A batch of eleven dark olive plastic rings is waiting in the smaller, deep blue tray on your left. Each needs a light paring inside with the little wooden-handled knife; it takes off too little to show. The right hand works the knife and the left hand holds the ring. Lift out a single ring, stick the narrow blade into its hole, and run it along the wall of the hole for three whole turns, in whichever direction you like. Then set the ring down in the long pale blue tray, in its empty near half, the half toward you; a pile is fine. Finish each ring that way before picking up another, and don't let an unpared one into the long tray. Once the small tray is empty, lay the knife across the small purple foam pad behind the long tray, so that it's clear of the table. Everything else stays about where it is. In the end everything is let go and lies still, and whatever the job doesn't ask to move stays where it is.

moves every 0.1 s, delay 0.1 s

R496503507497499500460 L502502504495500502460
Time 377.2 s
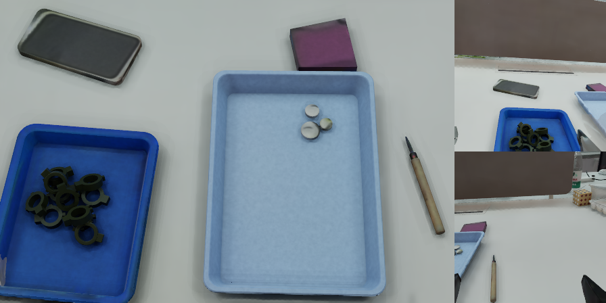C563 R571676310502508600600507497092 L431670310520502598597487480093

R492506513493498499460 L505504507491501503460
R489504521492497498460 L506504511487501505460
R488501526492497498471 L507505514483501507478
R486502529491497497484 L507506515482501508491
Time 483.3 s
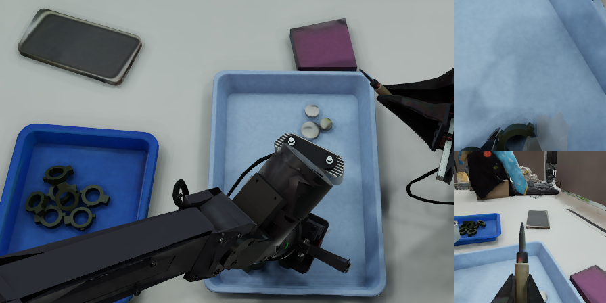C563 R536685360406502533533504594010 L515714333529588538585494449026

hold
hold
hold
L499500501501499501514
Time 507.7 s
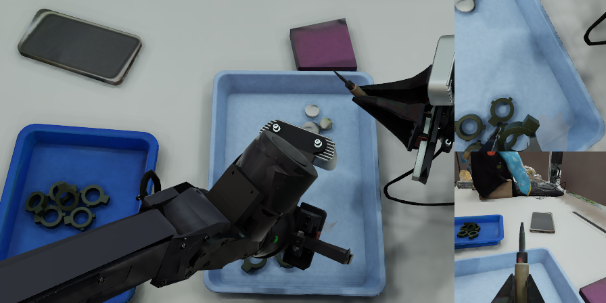C563 R530685360405502532532501595010 L517698328539585536585481452026

R508504496497498500491 L512518502504501506490
R511505497497499500491 L511521502503501507490
R509505497497500500491 L513515499503502505490
R503504496497498501491 L509506502503501503490
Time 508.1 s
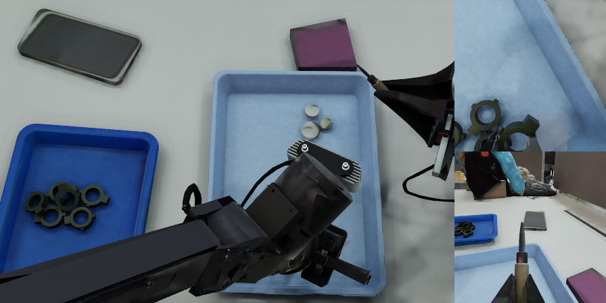C563 R536685362406502534535502594010 L520706327532587536586489450026

R498504495497497501491 L504506504503500501490
R496504494497497500491 L502506504
R495505494497497500491 L502506504
R495505494497497500491 L502505504
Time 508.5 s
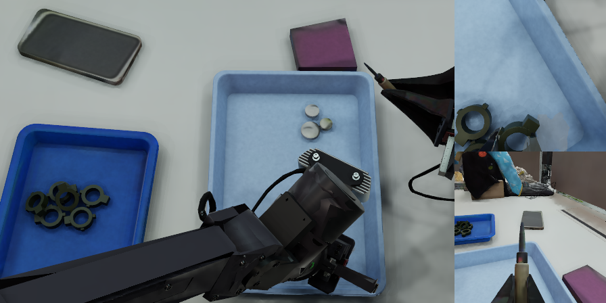C563 R537685362406502535535502594010 L521710326531588536585491448026

R495503494497497501491 L503504505503499500490
R495503494497497501491 L503504505
R496502496498497500491 L502505504
R497502497 L503503504
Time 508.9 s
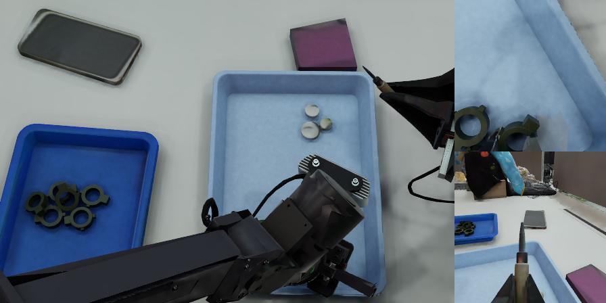C563 R536686361406502534534503594010 L521713327530588537585493448026

R498501499 L503500503
L502498503
L502498503
L501498503
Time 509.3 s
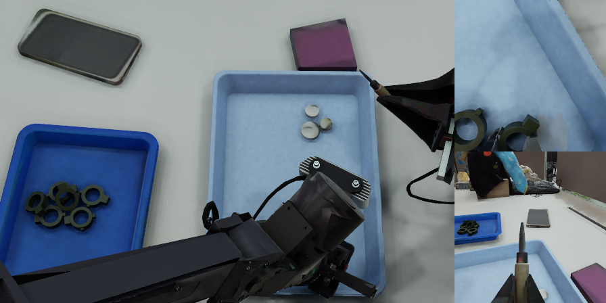C563 R536686360405503532533505594010 L522714327530588537585492448026

L501498503
L501498503
L501498502
L501499501
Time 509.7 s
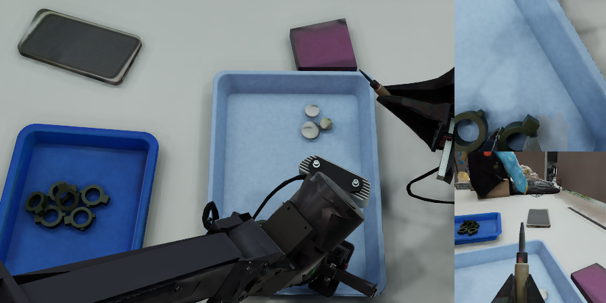C563 R536686360405503532532505594010 L522714327530587538586493449026

hold
hold
hold
L500499501500500500514
L500499500500500500509
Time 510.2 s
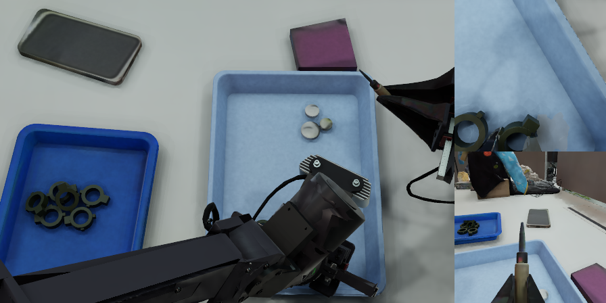C563 R536686360405503532532505595010 L522714327530587539586493449027

L500500500500500500505
hold
hold
hold
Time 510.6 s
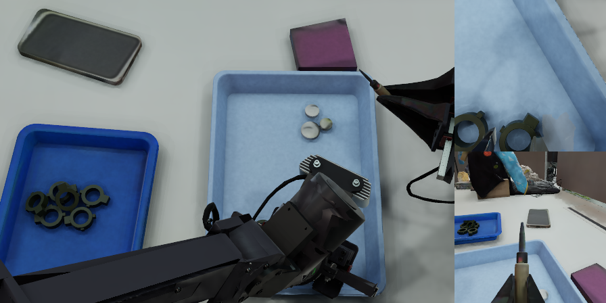C563 R536686360405503532532505595010 L522714327530587539586493449034

hold
L499487501
L498474501
L485471505498504503500
L473475509496508506500
L468484507495509507500
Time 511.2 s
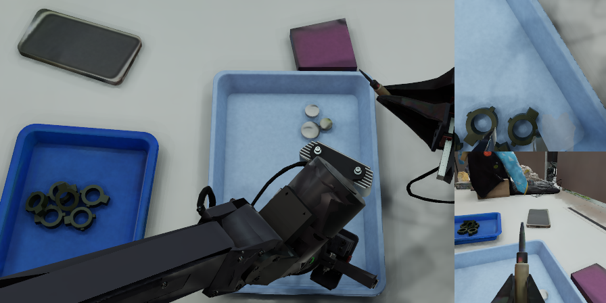C563 R536686360405503532532505595010 L520706328530588537584494446034

L465493507495510507500
L466497506494511507500
L466499506494511507500
L465499506495511507500
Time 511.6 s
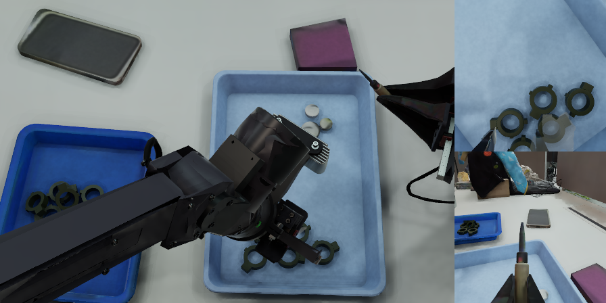C563 R536686360405503532532505595010 L505704333524593528579498438034

L465498507495512506500
L466498507495511506500
L465499507494511506500
L464499507494511506500
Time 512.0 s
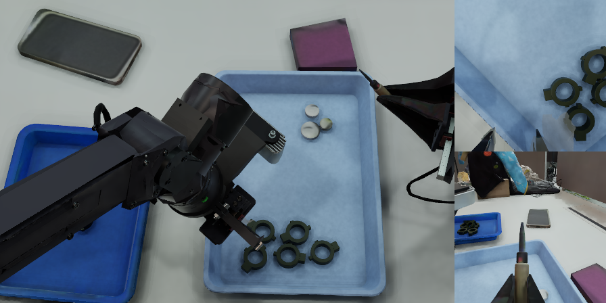C563 R536686360405503532532505595010 L491704336519596520571501429034

L466501506494512506500
L465503505494512507500
L465503505493511507500
L465502505493511507500
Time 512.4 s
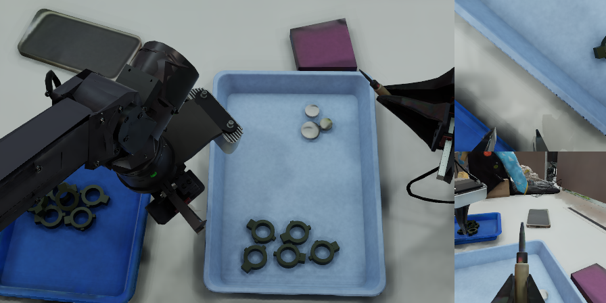C563 R536686360405503532532505595010 L477704340512598513561503421034

L466502505493511506500
L469502504494510506500
L473502503495509505500
L477502501495507504500
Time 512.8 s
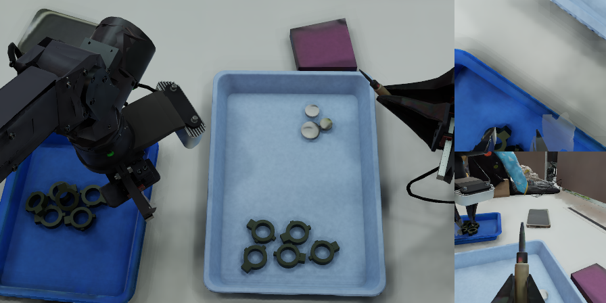C563 R536686360405503532532505595010 L465705343506600506552502414034

L485501499496505503500
L489501499496504502500
L490501499496504502500
L490501499497503502500
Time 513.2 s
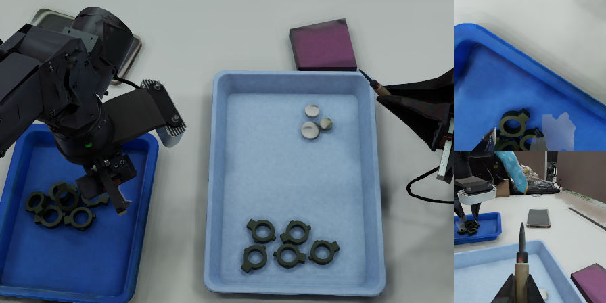C563 R536686360405503532532505595010 L459705344502600503546501411034

L489501498497502502500
L491501499497502501500
L492501499497503501500
L492501498497503501500
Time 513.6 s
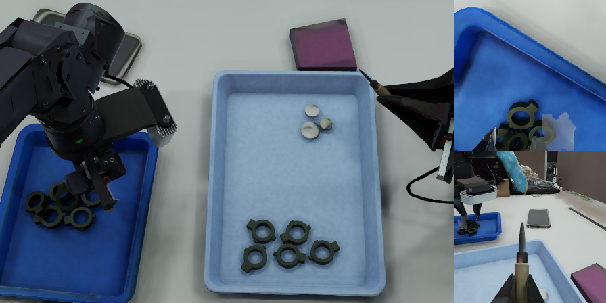C563 R536686360405503532532505595010 L456705345500600501543501410034

L493500498497502501500
L496500497
L498501496
L499501496
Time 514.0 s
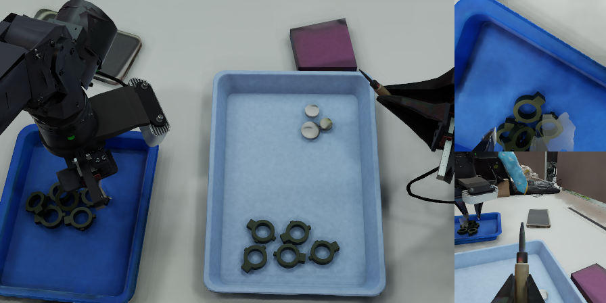C563 R536686360405503532532505595010 L454705346499600500542501409034

L500501496
L499501496
L499501496
L500501497
L500501498
hold
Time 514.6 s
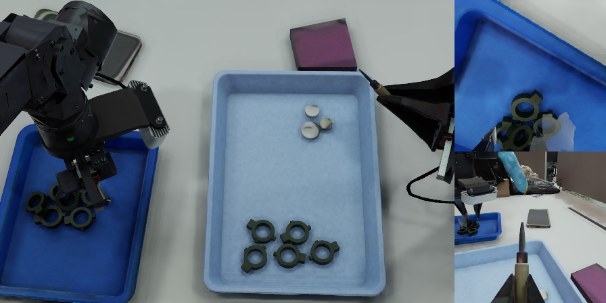C563 R536686360405503532532505595010 L453705345498600499541500409034

hold
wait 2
L501502500
L500505499
L500506500
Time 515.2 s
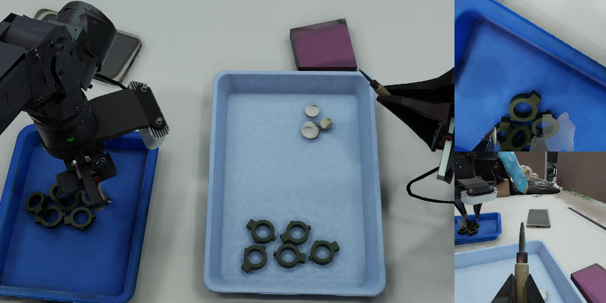C563 R536686360405503532532505595010 L453706345499600498541499409034

L501506500500501500500
L501507501
L501507500
L501507501
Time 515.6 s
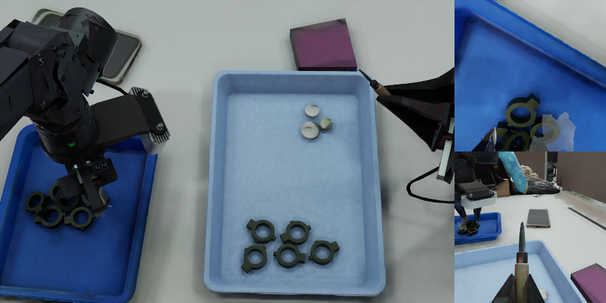C563 R536686360405503532532505595010 L453708344499600498541498409034

L501507501501501500500
L501506501
L500506501
L500507501
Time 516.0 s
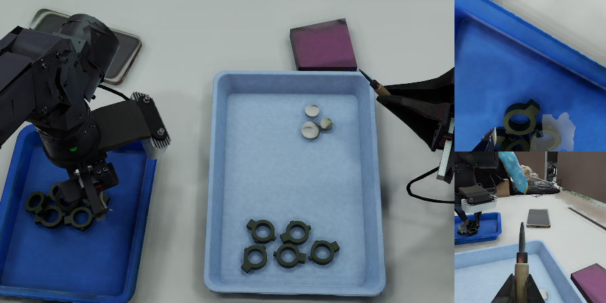C563 R536686360405503532532505595010 L453710344499600498540499409034

L500506501
L500506501
L500508501
L500507501
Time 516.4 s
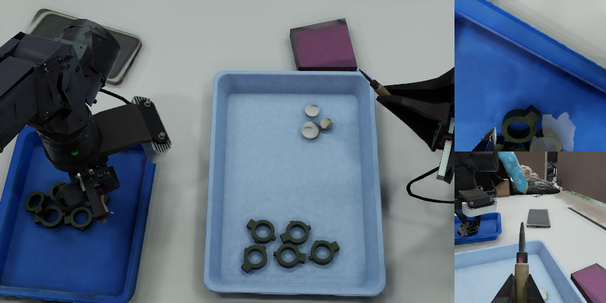C563 R536686360405503532532505595010 L453712344499600498540499408034

L501506502
L501507501
L500506501
L500504501
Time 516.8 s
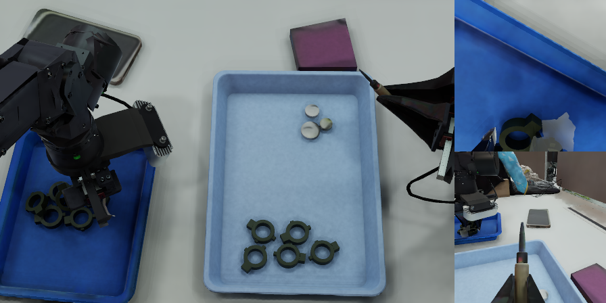C563 R536686360405503532532505595010 L453715344499600498540499408034

hold
hold
hold
L500501500501500500467
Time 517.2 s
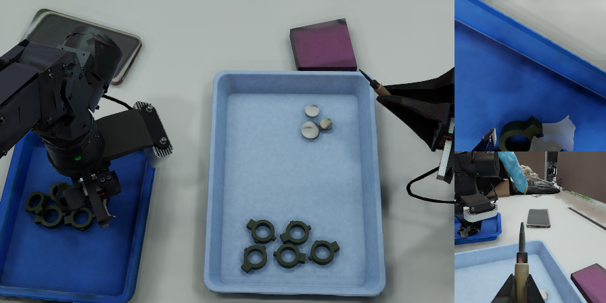C563 R536686360405503532532505595010 L453715344499600498540499408034

L500501500500500500467
L500500501500500500476
L500500500500500500476
L500500500500500500476
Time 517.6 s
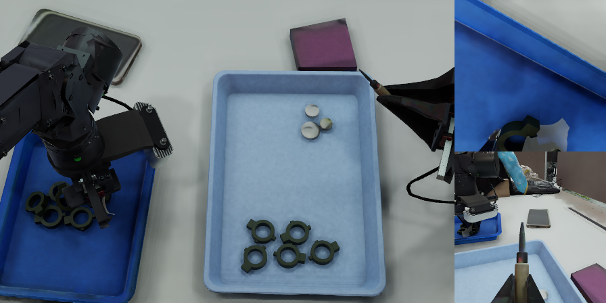C563 R536686360405503532532505595010 L453715344499600498540499408026

R487501497500498500491 L500487500500500499490
R474502494500496500491 L500474500500500498490
R465503492500494500491 L502470500501500492490
R465504492500494499491 L503472500502500488490
R466505493499495499491 L503476499502500486490
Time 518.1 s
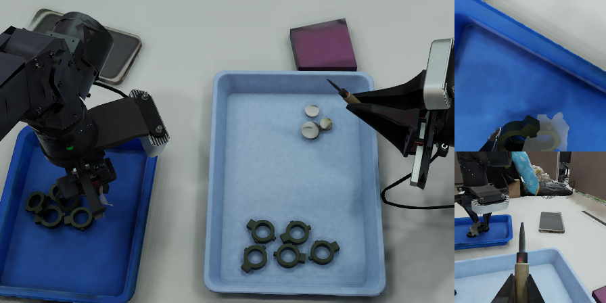C563 R526686357403503525525504597010 L454708345505600499540497408026

R465505494499495499491 L505477498501501485490
R465504494500494500491 L506476499502501484490
R465505494500494500491 L506476499502501485490
R465507493499494499491 L507476500502501485490
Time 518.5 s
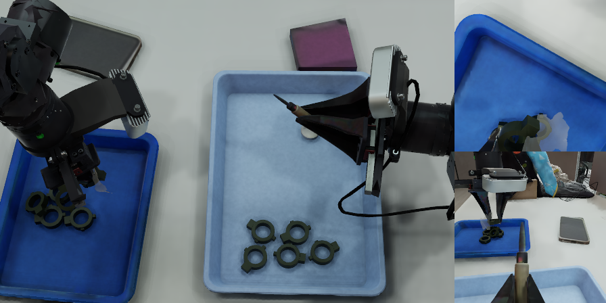C563 R512687354401503516516503599010 L455700345522597501540492409026

R465507493499495499491 L507476499502501484490
R465508494499495499491 L507475499502500484490
R465508494498494499491 L507474499502500485490
R465507494498494499491 L508475498502501484490
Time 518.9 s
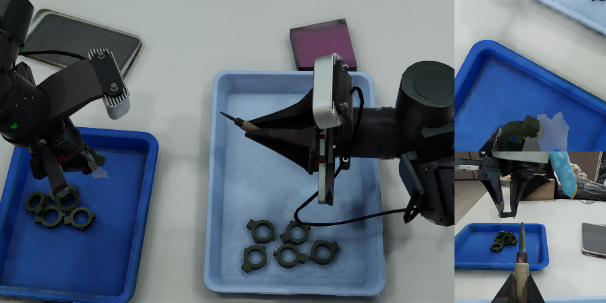C563 R498688350400504507507503600010 L457692345540592504538487408026

R465508493499494499491 L508475498502501484490
R466507493499495499491 L508475499502500484490
R469506494499495499491 L508477498502500486490
R474505496499496499491 L507480499502501488490
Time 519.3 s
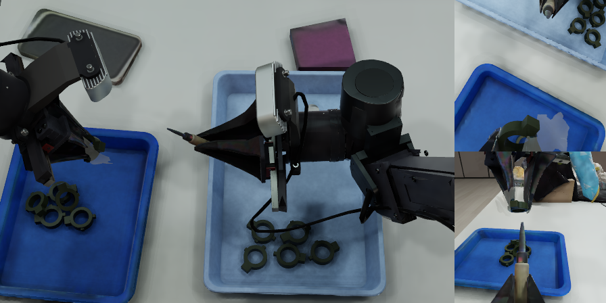C563 R484689347400505498498503600010 L459684345555583506536483408026

R480506497499497499491 L506482500502501489490
R487506499 L505486500501501492490
R490503499 L504486500502501493490
R491500500 L504487499502500494490
